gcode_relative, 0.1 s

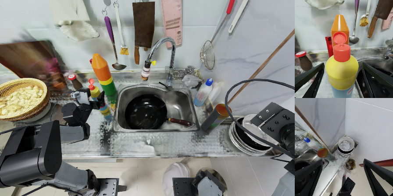R 128 -382 383, 48 -61 -64, -79 -62 0, 97. L 424 274 184, 99 -15 -2, -15 -99 1, 91. Camera 2 -18 695, 60 1 -80, 0 -100 -2

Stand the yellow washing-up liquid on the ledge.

T1 G91 G1 X0.0 Y0.0 Z0.0 A0.0 B0.0 C0.0 S97.7
T2 G91 G1 X-1.3 Y0.1 Z-1.7 A-0.5 B0.5 C-0.1 S51.5
